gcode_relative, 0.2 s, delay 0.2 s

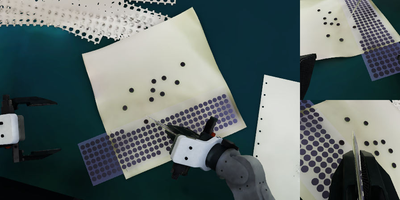R 231 -75 79, 49 70 -52, 87 -34 36, 4. L 228 146 131, 15 -88 -45, -99 -11 -11, 81. Camera 142 -25 858, 19 -1 -98, 1 -100 1

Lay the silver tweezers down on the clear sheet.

T1 G91 G1 X-9.8 Y11.0 Z-5.0 A4.5 B5.6 C-0.9 S0.0
T2 G91 G1 X-0.8 Y-0.3 Z-0.8 A0.0 B0.0 C0.0 S82.2
